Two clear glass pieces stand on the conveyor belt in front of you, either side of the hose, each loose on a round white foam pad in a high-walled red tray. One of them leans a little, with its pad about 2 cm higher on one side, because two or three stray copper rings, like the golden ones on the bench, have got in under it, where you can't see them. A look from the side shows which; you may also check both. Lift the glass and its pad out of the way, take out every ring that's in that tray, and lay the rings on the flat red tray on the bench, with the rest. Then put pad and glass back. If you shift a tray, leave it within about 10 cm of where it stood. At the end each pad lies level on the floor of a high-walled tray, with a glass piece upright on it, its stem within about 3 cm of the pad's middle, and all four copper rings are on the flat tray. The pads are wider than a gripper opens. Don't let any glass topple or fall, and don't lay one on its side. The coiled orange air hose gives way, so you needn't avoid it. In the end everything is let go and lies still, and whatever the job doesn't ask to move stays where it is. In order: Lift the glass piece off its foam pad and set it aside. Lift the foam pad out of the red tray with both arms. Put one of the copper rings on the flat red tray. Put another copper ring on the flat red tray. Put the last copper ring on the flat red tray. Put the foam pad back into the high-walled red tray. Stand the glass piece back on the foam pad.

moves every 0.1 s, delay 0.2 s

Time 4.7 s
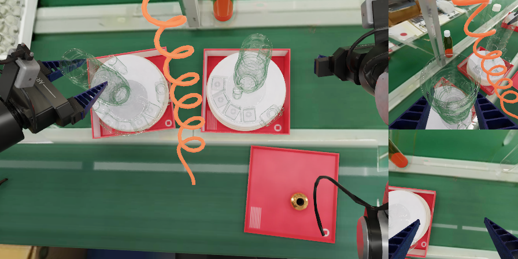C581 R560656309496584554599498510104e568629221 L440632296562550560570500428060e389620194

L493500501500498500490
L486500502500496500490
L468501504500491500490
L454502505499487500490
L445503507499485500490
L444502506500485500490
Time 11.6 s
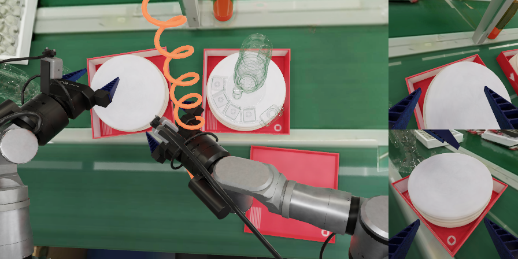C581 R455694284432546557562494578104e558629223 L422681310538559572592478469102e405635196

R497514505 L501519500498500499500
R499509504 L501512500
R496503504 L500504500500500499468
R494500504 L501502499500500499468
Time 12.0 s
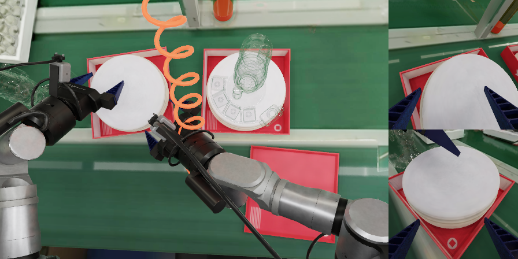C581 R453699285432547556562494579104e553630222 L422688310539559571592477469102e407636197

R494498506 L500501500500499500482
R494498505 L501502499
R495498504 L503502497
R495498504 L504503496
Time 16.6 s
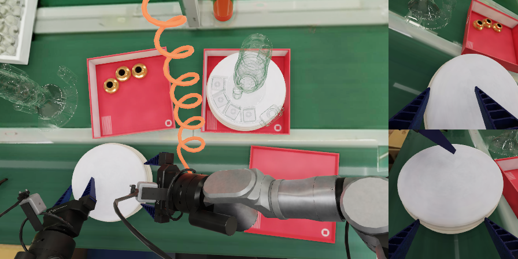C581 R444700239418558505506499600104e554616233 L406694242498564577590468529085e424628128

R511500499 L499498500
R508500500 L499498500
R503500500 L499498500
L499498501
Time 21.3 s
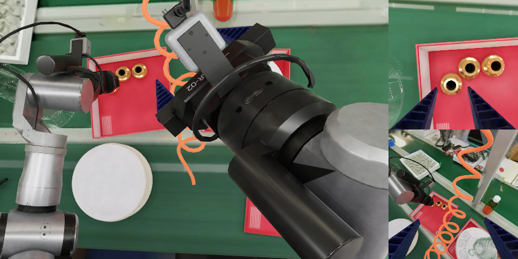C581 R484604291445557561574500567104e584553231 L417703311497592539600500508050e418627221

L500510499
L500504500500500500470
L500501500500500500470
L500500500500500500483
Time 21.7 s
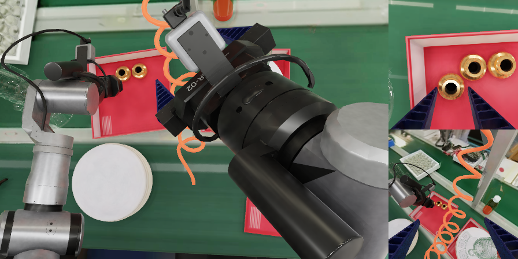C581 R484604291445557561574500567104e584553231 L417708310497592539600500509037e419627222

L500500500500500500490
L500500501500500500490
L500500501500500500490
L500493500
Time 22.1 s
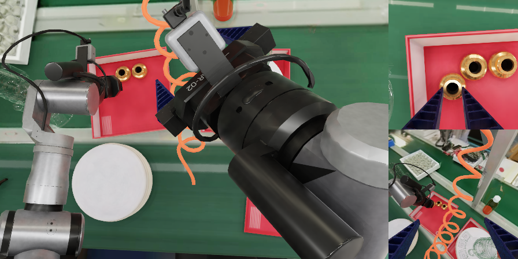C581 R484604291445557561574500567104e584553231 L417708310497592539600500509030e419627222

L500485500
L499471501
L499460501
L499466502
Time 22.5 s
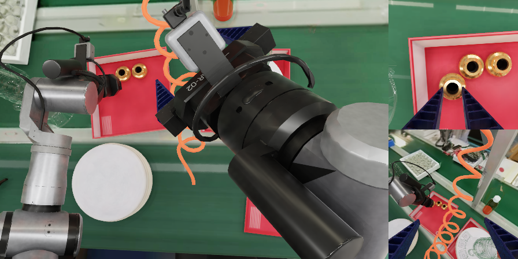C581 R484604291445557561574500567104e584553231 L417703310497592538600500508030e418627221

L499477502
L499490499
L499496501
L499499500
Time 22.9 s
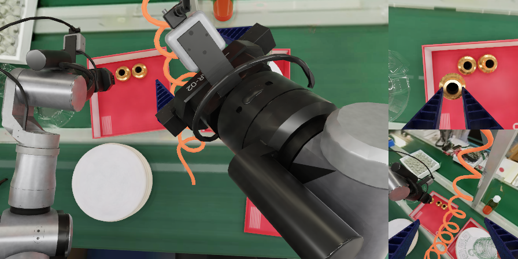C581 R484604291445557561574500567104e584553231 L417693310497592539600500508030e415626220

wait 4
L507499494500504500490
L516498488500508500490
L535497473500517500490
L551496462500524500490
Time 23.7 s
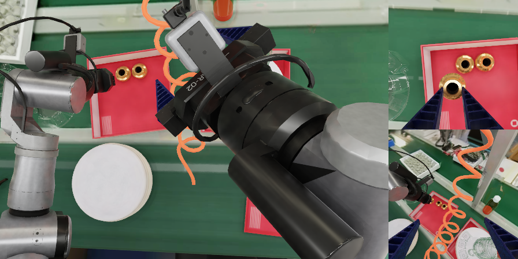C581 R484604291445557561574500567104e584553231 L420692308499592539600500503030e414627218

L559496457500528500490
L562495456501529500490
L562496455501529500490
L563496454500530500490
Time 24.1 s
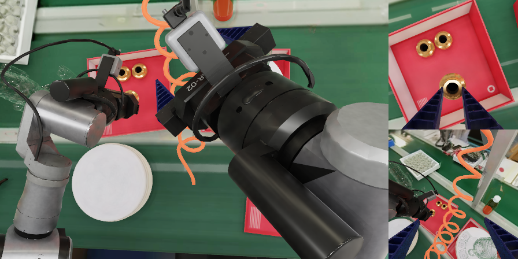C581 R484604291445557561574500567104e584553231 L446690289515592536592500461030e412633209

L562497457500529500490
L562499459500529500490
L564501459500527500490
L567501459500526499490
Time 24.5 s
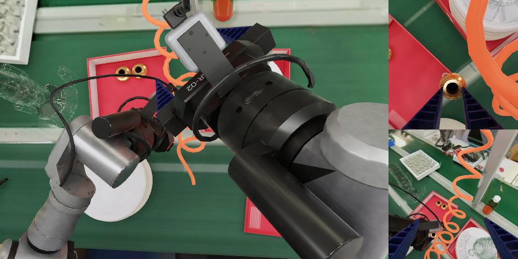C581 R484604291445557561574500567104e584553231 L469689273527592528571500430030e415636206

L569503461500525499490
L569505463500523500490
L569508464500522500490
L568510466500522500490e537497519
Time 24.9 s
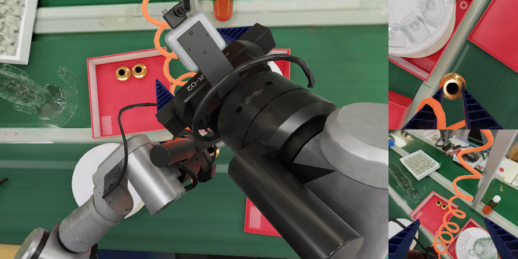C581 R484604291445557561574500567104e584553231 L497690258536592516542500409030e425639209

L564512469500523500490e536493520
L558515472501523501490
L537522481500513501490
L517527491500503500490
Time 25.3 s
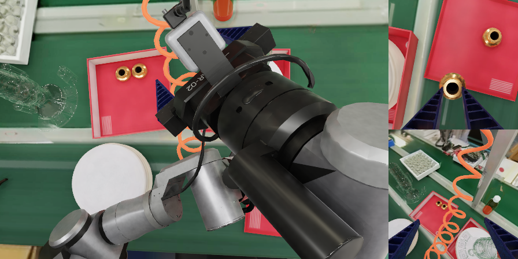C581 R484604291445557561574500567104e584553231 L526696244540592503508500400030e439638215

L504528497e501498502
L502526496e499496505
L498518501
L499511500
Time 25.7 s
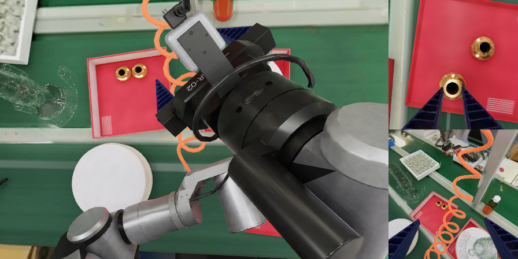C581 R484604291445557561574500567104e584553231 L529705242540592503507500400030e444638215

L500505500500501500524
L501502498500501500524e499495507
L501501498500500500516e499495508
hold
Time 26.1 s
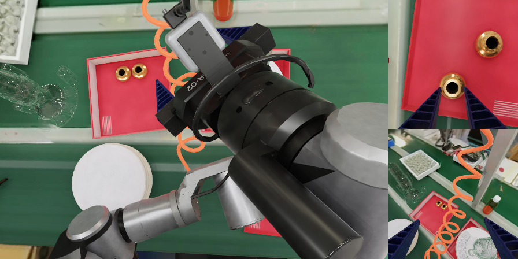C581 R484604291445557561574500567104e584553231 L529708242540592502507500400051e444638216

hold
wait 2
L501493500
L501485500
L496470503
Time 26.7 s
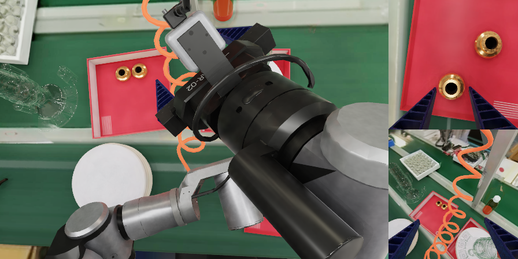C581 R484604291445557561574500567104e584553231 L529707242539592503507500400053e443636218

L491459505
L474466516502492496500e465491506
L457478524504483492500e444497491
L442488527503480491500
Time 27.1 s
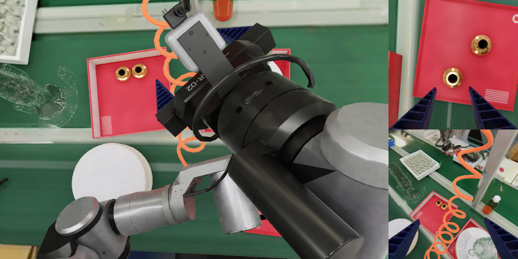C581 R484604291445557561574500567104e584553231 L524694245541591506512501401053e435634219

L440489527503480490500
L437493531503479490500
L438494532504480490500
L437496536503479491500
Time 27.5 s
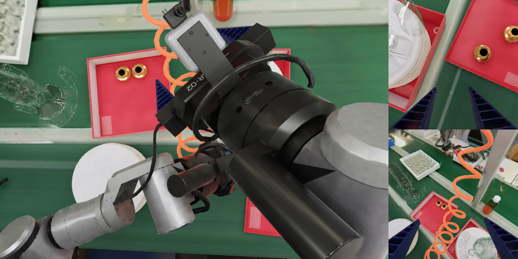C581 R484604291445557561574500567104e584553231 L495689260550582527545502411053e409631207

L438497539503479491500e471492467
L441501542502482495500e483493481
L444504541500486499500
L447503545500487501500
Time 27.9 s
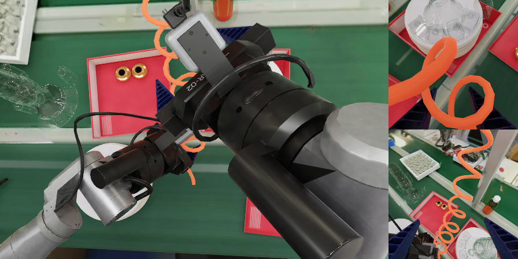C581 R484604291445557561574500567104e584553231 L473688273549576542565500424053e398628198

L447504548500487501500
L448504551500487500500
L447506553500487500500
L449506552500487500500
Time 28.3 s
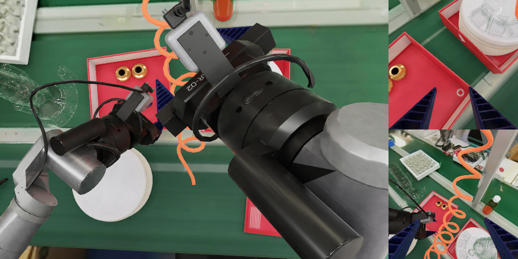C581 R484604291445557561574500567104e584553231 L452690292541576550578500437053e396624201

L450506551500487500500
L458504544500489500500
L464503536500490500500
L477502524500494500500
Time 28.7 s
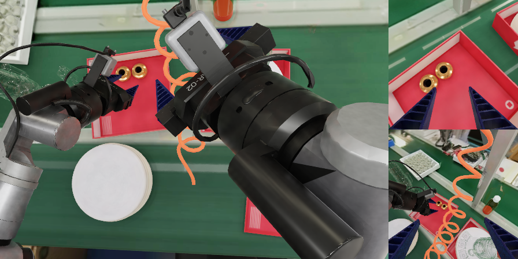C581 R484604291445557561574500567104e584553231 L430693314531576557588500452053e401622211

L485501515500496500500
L494500507
L498500502
hold
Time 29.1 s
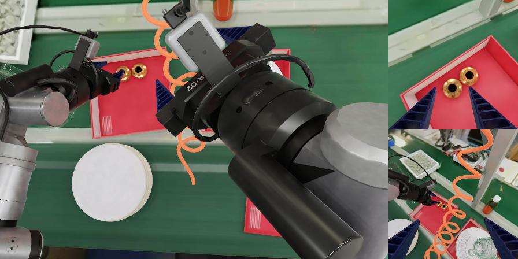C581 R484604291445557561574500567104e584553231 L425693319528577558590500456053e404621216

hold
L500504501
L500509501
L500519501
L500528501
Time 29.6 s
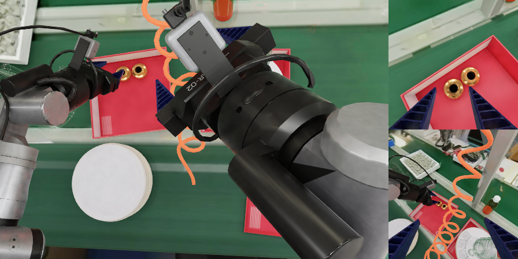C581 R484604291445557561574500567104e584553231 L425695319528576558590500456053e406622217

L499528499
L498524500
L498515501
L498509501
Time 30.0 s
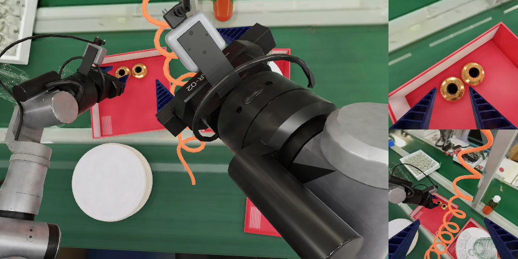C581 R484604291445557561574500567104e584553231 L425706319528576558589501455053e411624219

L499503502500499500466
L500500501500499500466
L500499501500500500480
L500500500500500500490
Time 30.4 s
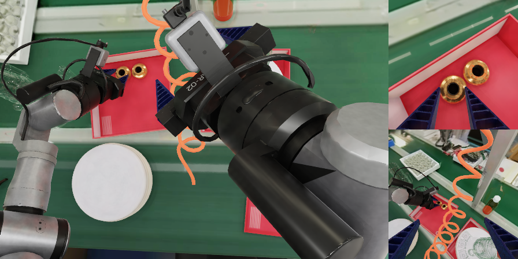C581 R484604291445557561574500567104e584553231 L425708319528576558590500457030e414624221

L499500500500500500490
L500499500500500500490
L500492500
L500485500
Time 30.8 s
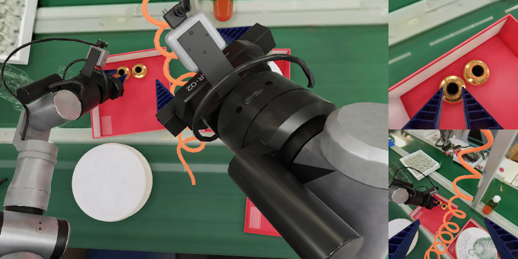C581 R484604291445557561574500567104e584553231 L425708319528576558590500457030e412624220

L500472500
L501462500
L502467501
L503478500
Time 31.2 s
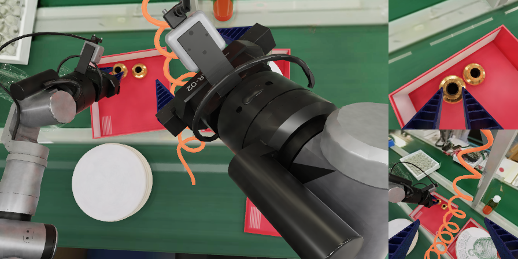C581 R484604291445557561574500567104e584553231 L424698319527577558591500458030e407623218

L501491498
L500497500
hold
hold
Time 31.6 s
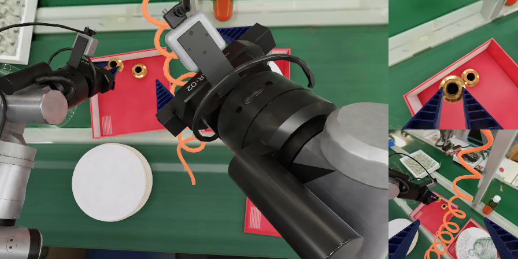C581 R484604291445557561574500567104e584553231 L425692320528576558590500456030e403620216

L506500492500502500490
L513499484500503500490
L529498466500507500490
L543496452500511500490
L551497443499513500490
